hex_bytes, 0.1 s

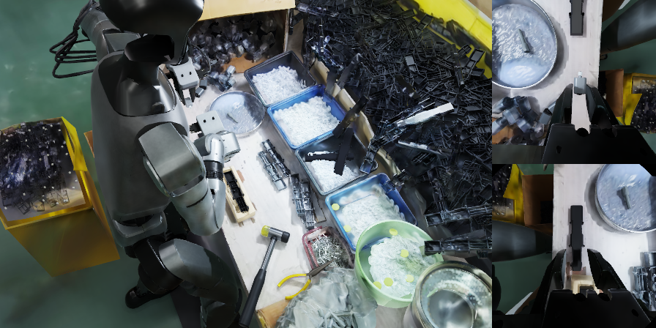R -79 963 670, -21 85 48, 93 2 38, 32. L -151 953 833, 13 92 -37, -93 -1 -36, 17. Camera 995, 0 83 55, 100 0 0

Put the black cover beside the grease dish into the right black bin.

7EB8048288008008009A9800800800800800800FFF
